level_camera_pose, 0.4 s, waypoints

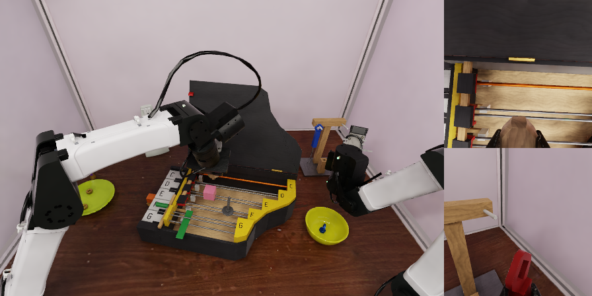R 395 466 568, 54 8 84, 84 -7 -53, 18. L -28 460 484, 10 88 46, 98 -1 -20, 30. Camera 630, 0 62 78, 100 1 0
R599616392554508584584493447018 L493615371510588546598499480030

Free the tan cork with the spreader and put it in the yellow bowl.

R600612399554502584584498446000 L494614373510587549598499481000
